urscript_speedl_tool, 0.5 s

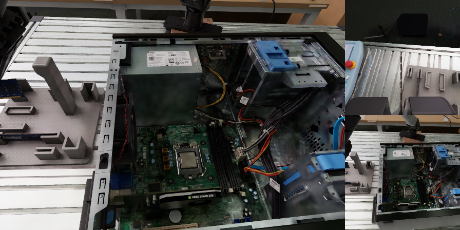R -233 203 201, -61 73 -31, -24 20 95, 1. Camera 388, 4 79 61, 100 -5 0

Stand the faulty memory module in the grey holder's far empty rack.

speedl(in_tool([-0.052, 0.008, 0.078, -0.22, 0.10, 0.05]), a=5)
rq_move(255)
